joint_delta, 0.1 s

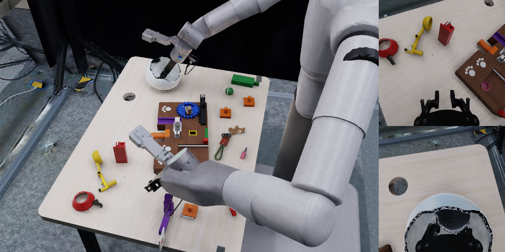R joints 43 29 -70 -59 94 24 -38, 552 -260 33, 49 -8 -87, -16 -99 0, 25. L joints -24 64 60 -96 -69 26 1, 415 244 81, 47 -37 -80, -46 -88 14, 25. Camera 167 853 984, 17 -67 -72, -97 -24 0

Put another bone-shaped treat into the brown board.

R500495497512496497509499 L500500500500500500500499
